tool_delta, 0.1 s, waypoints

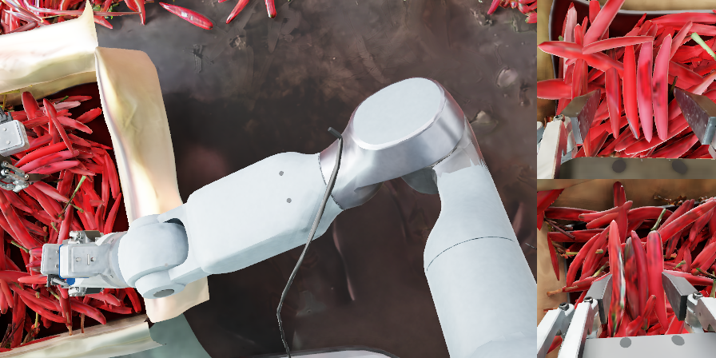R -326 1063 27, -63 77 -1, -3 -1 100, 51. L -379 1080 206, 39 91 13, 33 0 -94, 74. Camera 1242, 0 99 15, 100 0 0

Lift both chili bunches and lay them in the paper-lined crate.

R492497512501500501496 L502500492500500500501
